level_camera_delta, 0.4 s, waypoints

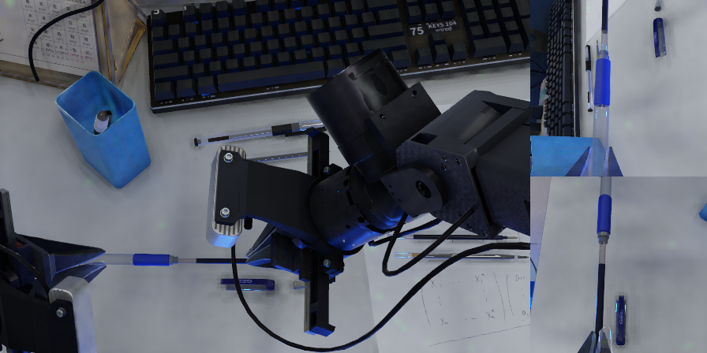R -39 612 293, -66 75 3, 4 0 100, 3. L -186 618 295, 69 47 56, -3 78 -62, 9. Camera 715, -5 85 52, 100 6 0

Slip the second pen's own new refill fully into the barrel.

R454500501500500500497 L500500500500500500491
